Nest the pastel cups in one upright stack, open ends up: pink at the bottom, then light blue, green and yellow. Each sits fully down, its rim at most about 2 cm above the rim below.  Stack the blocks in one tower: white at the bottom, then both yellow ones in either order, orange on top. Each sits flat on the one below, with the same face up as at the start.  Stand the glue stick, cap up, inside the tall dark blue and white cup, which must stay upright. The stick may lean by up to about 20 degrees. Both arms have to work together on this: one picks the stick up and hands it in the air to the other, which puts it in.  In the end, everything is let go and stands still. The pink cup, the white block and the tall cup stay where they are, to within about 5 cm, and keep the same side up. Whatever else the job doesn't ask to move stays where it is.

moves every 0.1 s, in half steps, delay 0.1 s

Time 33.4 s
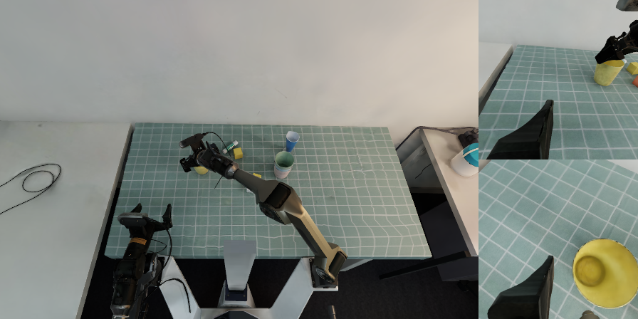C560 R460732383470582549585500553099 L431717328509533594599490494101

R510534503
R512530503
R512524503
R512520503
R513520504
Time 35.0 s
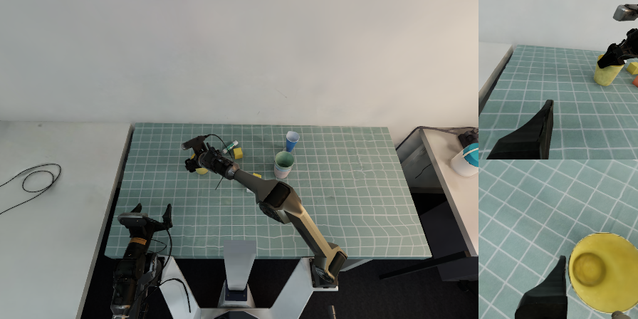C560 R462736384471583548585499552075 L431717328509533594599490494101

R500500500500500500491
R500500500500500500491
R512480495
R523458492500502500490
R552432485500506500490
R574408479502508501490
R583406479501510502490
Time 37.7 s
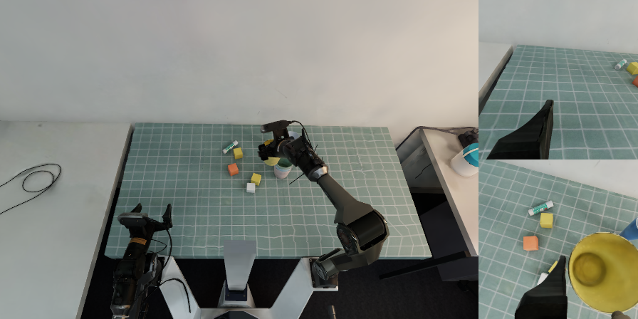C560 R535701374485583554596499529075 L431717328509533594599490494101

R542490491
R538492492500500500490
R534494491
R529492493502502501490
R522494494
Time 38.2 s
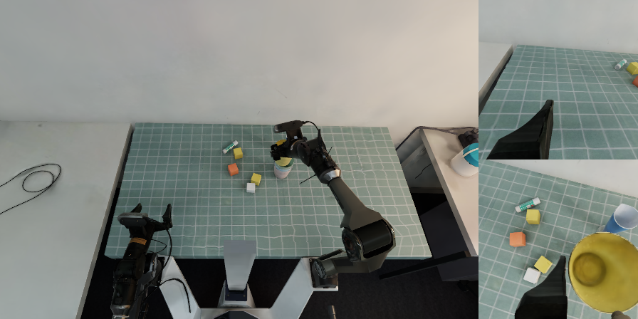C560 R543700374486583553596498528075 L431717328509533594599490494101

R514492494
R512492495
R513490497
R515492498
R515492498
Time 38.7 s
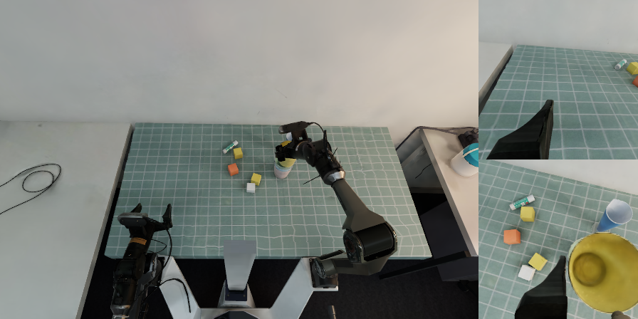C560 R547701373487584553596498527075 L431717328509533594599490494101

R509490498
R502488499
R498488499
R498488499
R498488499
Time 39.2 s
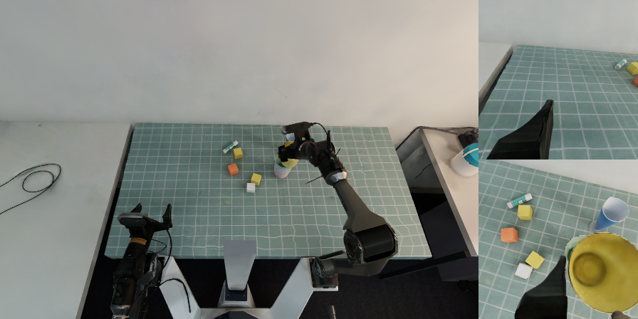C560 R549701373487584553596498527075 L431717328509533594599490494101

R498488499
R498490499
R498494499
hold
hold
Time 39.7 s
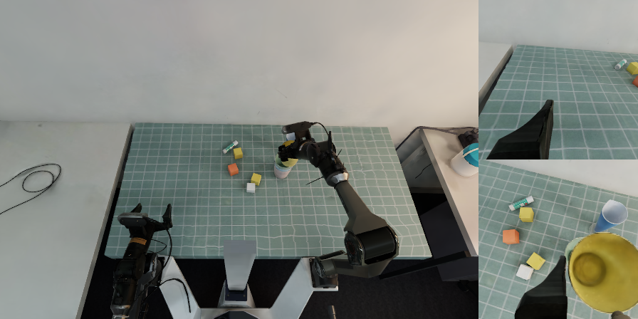C560 R548700373486583554596499527075 L431717328509533594599490494101

hold
R494504513
R489508526
R487530532500502500490
R484550535502502499490
R489568526
R492576512
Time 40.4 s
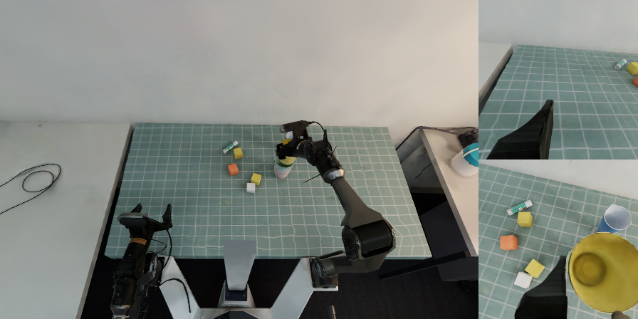C560 R547704377486582556597499526075 L431717328509533594599490494101

R496560505
R497550503
R496544505
R497544503
R497540503
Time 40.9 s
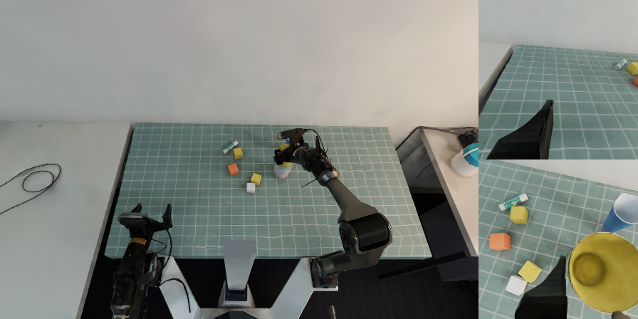C560 R547714378486582556597498526075 L431717328509533594599490494101

R496534501
R496526501
R496524501
R498526501
R498528501
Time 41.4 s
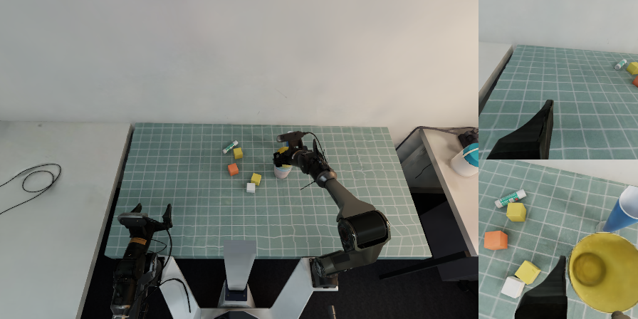C560 R547719378486581556597498526075 L431717328509533594599490494101

R496530501
R498526499
R498520499
R496514499
R498512499
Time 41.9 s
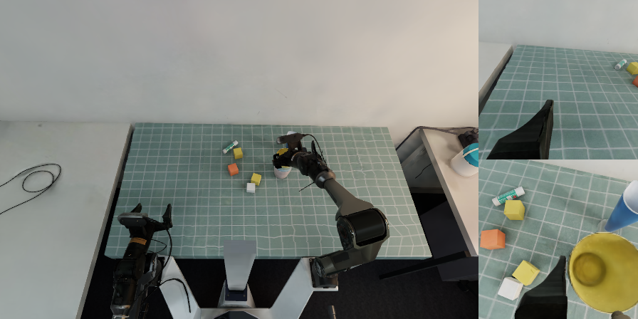C560 R547721378486581557597498525075 L431717328509533594599490494101

R498512499
R498512499
R498510499
R498506499
hold
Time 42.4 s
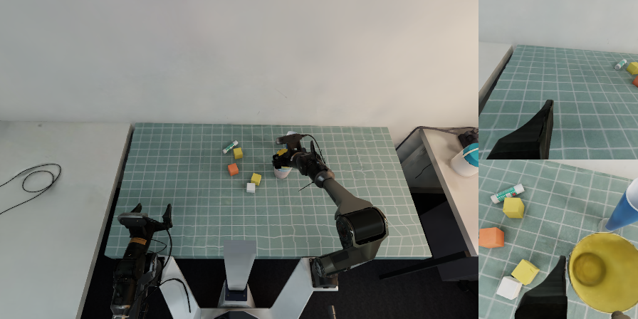C560 R547722378487582556597498526075 L431717328509533594599490494101

hold
hold
hold
R500500500500500500526
R500498500500500500526
R498480493500504500517
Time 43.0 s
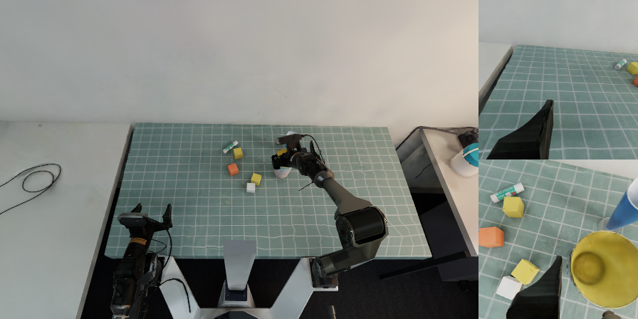C560 R547723378487582555597498526090 L431717328509533594599490494101

R497460489498508501500
R495448465495518503500
R492440448497528503500
R480460436497534503500
R473482434495538503500
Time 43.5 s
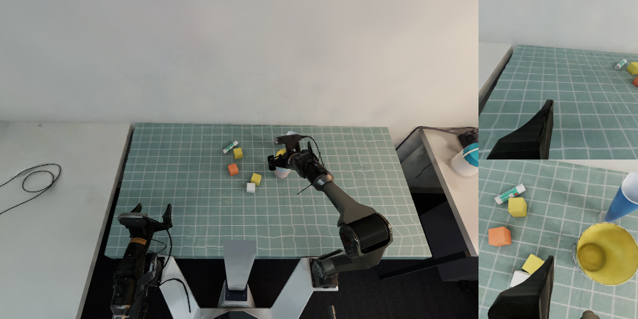C560 R544717372492584554599499517099 L431717328509533594599490494101

R467508441495538503500
R466528445494538500500
R463540454494536500500
R461552462492536498500
R459560476492534498500
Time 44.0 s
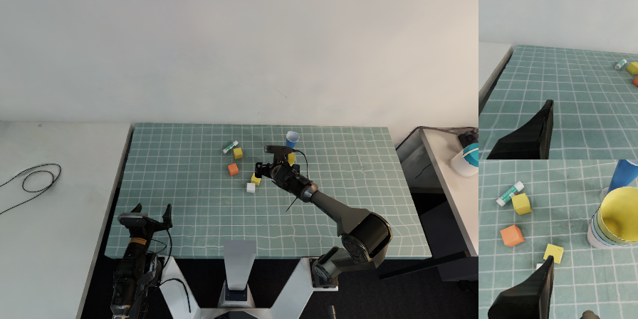C560 R534719362503585552600501493099 L431717328509533594599490494101

R460562489494532498500
R459556507496528499500
R462548516498524499500
R474534518498518499500
R483526518501514498500
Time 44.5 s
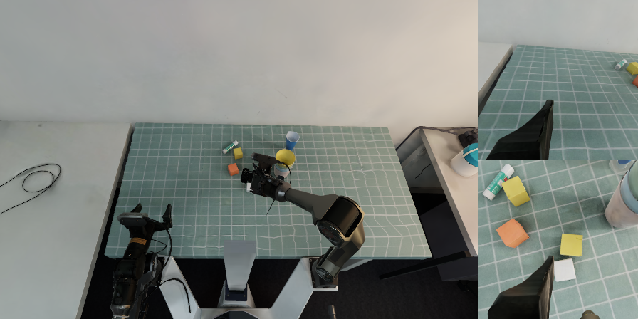C560 R525732361512587547597500475099 L431717328509533594599490494101

R485522517501512498500
R487520515501510498500
R490516514499508498500
R493512510499508498500
R495506509501506498500
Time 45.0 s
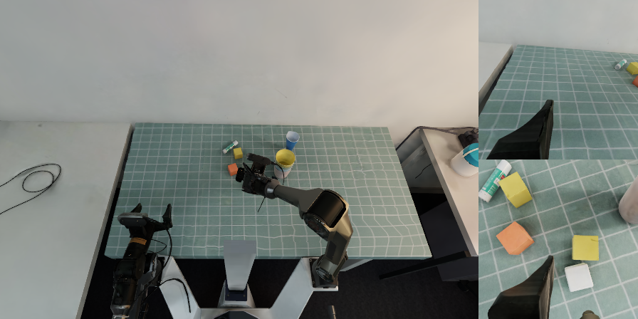C560 R521738363515588546595500469099 L431717328509533594599490494101

R498506508501506498500
R498506508
R495506509
R495506509501504498500
R498502506
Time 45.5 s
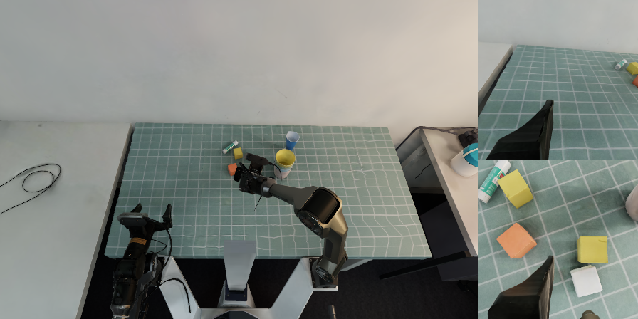C560 R519741365516588545594500467099 L431717328509533594599490494101

R501498504
R503496503
R503494503
R503494503
R503494503
R503496503
R504498501
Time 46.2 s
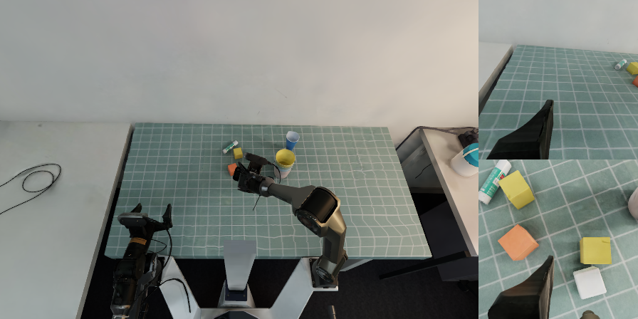C560 R519741365517588545594500466099 L431717328509533594599490494101

hold
hold
hold
hold
R508508517499500498465
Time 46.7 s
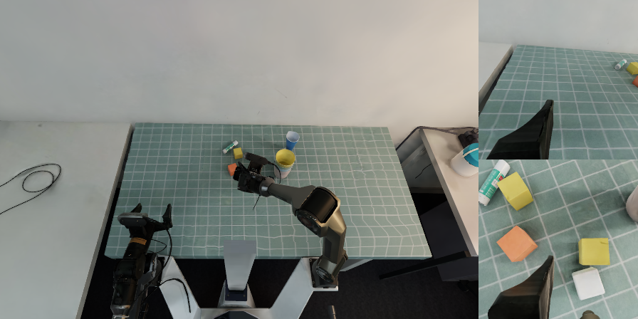C560 R519741365517588545594499466099 L431717328509533594599490494101

R514514533499500498465
R512528530499500498478
R511536522500500500495
R503538511
R498534506
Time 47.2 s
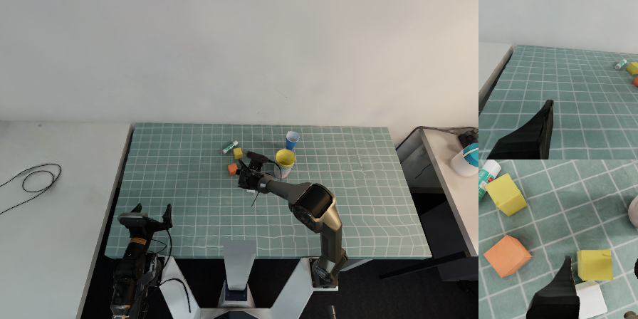C560 R521745369520587545594497465065 L431717328509533594599490494101

R504532501
R506528500
R509526498
R507526498
R507526498
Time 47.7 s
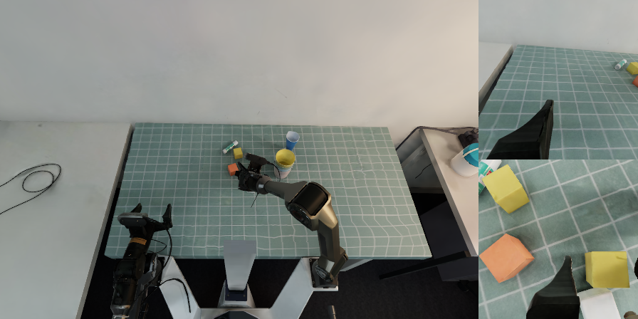C560 R520749370518587546594498466065 L431717328509533594599490494101

R507524498
R507518498
R507512498
R507510496
R507508496
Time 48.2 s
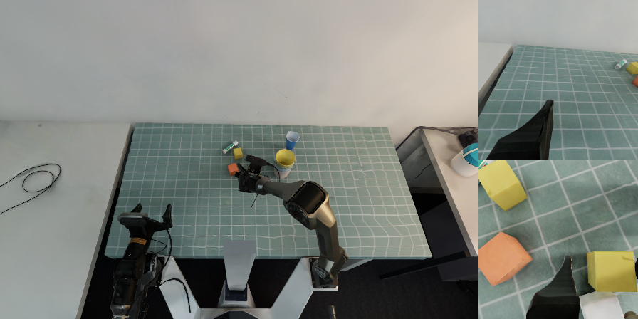C560 R520751370518587546594498466065 L431717328509533594599490494101

R507508496
R507508498
R505506497
R502504499
hold
hold
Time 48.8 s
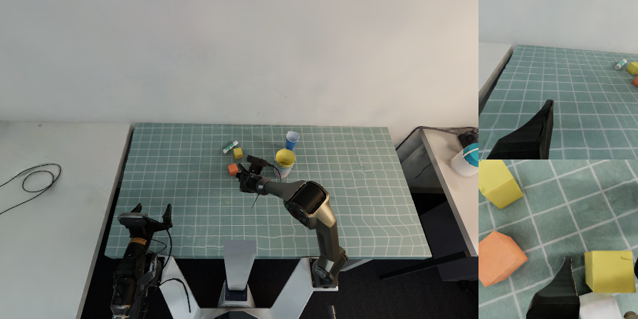C560 R521753370518587545594498466065 L431717328509533594599490494101

hold
R500500500498500499460
R500500500498500499460
R500500500500500500468
R500500500500500500487
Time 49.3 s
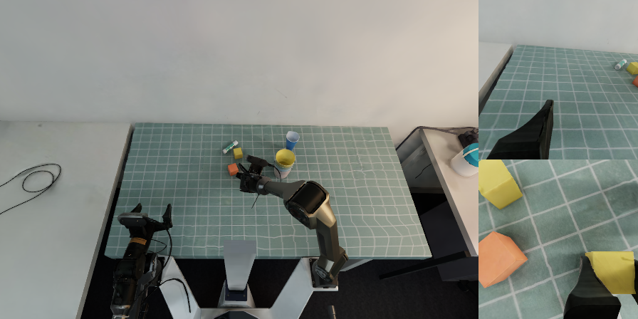C560 R521753370518588545594498466028 L431717328509533594599490494101

R498500499500500500492
R498500499500500500492
R498500499500500500492
R501476498500496500490
R503454497500492500490
R499432481500482500490
R496418463502476501490
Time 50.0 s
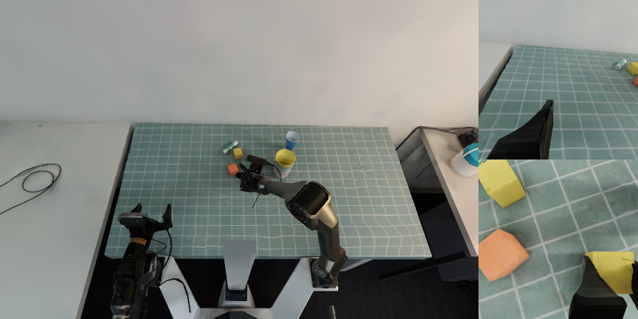C560 R520748369516588545595499470028 L431717328509533594599490494101

R486438446501474498490
R479462440501476498490
R479480448501482498490
R483488456500486500490
R487490463500488500490
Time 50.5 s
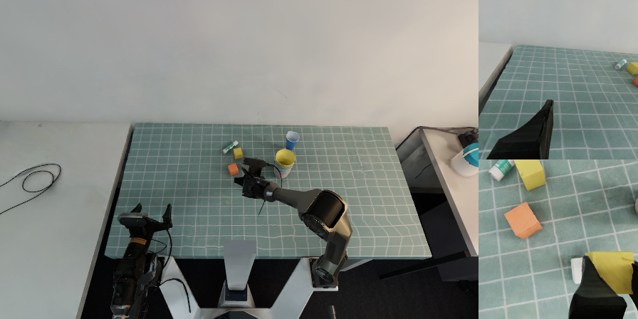C560 R517740360509588547599498484028 L431717328509533594599490494101

R488490468502490501490
R487490472502490501490
R488490476502492501490
R492490483502494501490
R494492486502494501490
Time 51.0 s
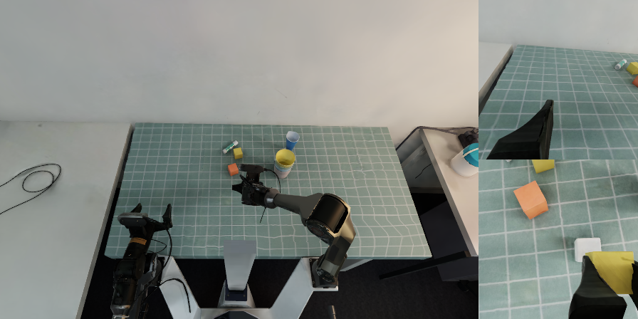C560 R515740354507588547599497490028 L431717328509533594599490494101

R496494484
R495494482504494501490
R496494484503496503490
R496492491
R497490497
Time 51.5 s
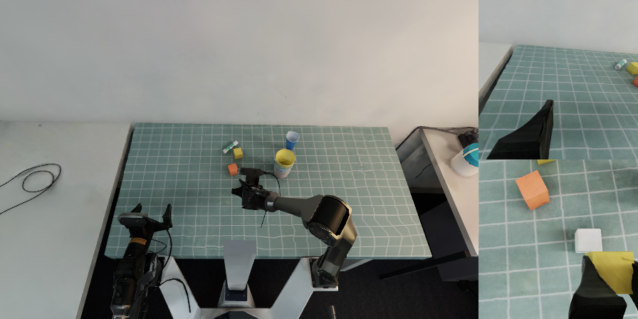C560 R515741352507588547600497491028 L431717328509533594599490494101

R496490499
R496490499
R496492499
R498496499
hold
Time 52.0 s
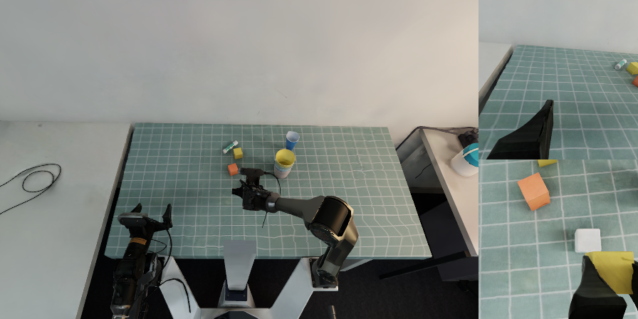C560 R515739351506588548600498492028 L431717328509533594599490494101

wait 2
R499502518
R499504535
R497502532
R498508537
R498512537498500501490
